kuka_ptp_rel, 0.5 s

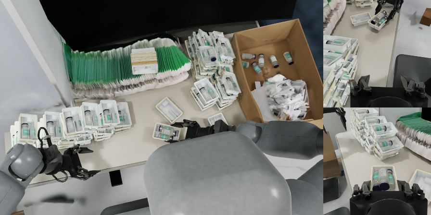R joints -11 27 -76 95 52 17 -10, 407 -88 48, 38 78 -50, 90 -44 0, 60. L joints 37 -19 22 -108 -23 19 46, 347 185 107, 10 -59 -80, -99 -17 0, 74. Camera -18 38 1350, 38 -9 -92, -23 -97 0

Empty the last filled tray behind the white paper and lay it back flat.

R: PTP_REL {A1 1.06, A2 -5.98, A3 1.02, A4 4.85, A5 2.84, A6 -1.43, A7 2.05}
R: GRIP(57.9)
L: GRIP(74.9)
